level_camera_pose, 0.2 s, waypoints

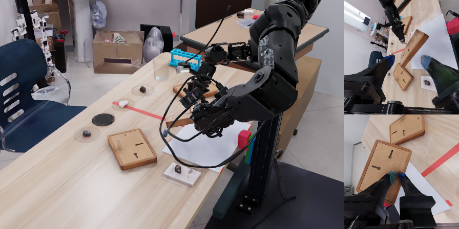R 69 674 1073, -44 67 -60, -31 51 80, 7. L 93 592 918, 2 43 90, 63 69 -34, 63. Camera 794, 1 56 83, 100 -2 0
R517669518456567440469551580007 L523648479502543590563569466063

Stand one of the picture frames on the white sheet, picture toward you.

R517665515460562433462555574000 L523648476505546589555573459062
